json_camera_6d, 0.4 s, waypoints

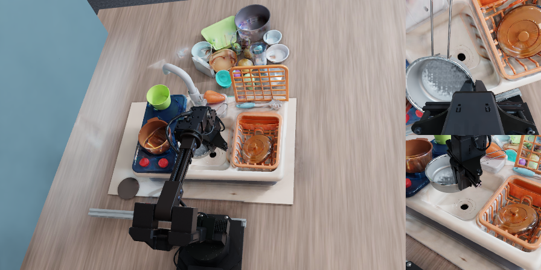R 21 27 941, 17 44 88, 83 42 -38, 7. Camera 976, -25 -48 -84
{"arm": {"position": [0.021, 0.027, 0.941], "rotation": [0.533, -0.793, 0.296, 0.828, 0.417, -0.376], "gripper": 0.007}}

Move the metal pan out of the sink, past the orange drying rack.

{"arm": {"position": [0.170, 0.003, 0.904], "rotation": [0.789, -0.608, 0.091, 0.579, 0.685, -0.442], "gripper": 0.000}}
